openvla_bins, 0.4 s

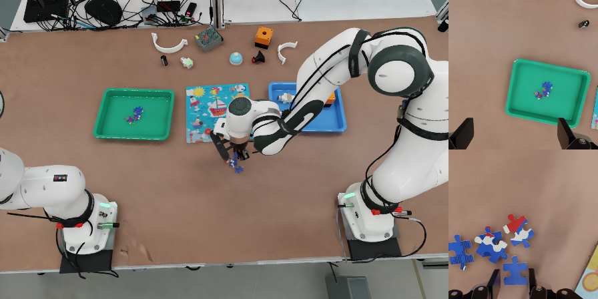R 58 16 1150, 2 42 91, -45 -81 38, 34. L -505 -440 832, -3 41 91, 99 -12 8, 90. Camera 1076, -1 -41 -91

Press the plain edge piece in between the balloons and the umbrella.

129 129 131 128 128 128 97 128 128 128 128 128 128 255
